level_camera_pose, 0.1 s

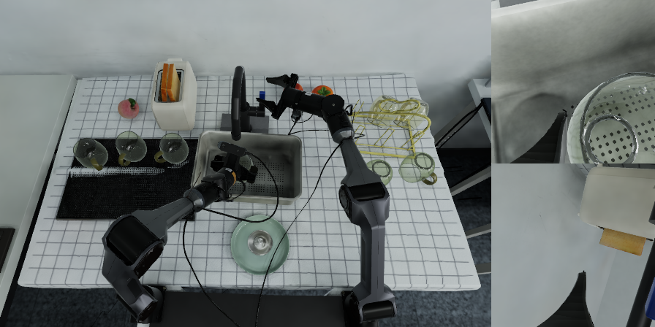R 44 717 584, -82 26 52, -45 29 -85, 65. L -40 858 401, 24 74 63, 94 0 -34, 89. Camera 937, -2 91 42, 100 2 0
R511679396418526552455529415065 L490714350524574563594500466089

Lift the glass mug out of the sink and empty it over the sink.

R509680394417526550457528414065 L490713350524574563594499466047
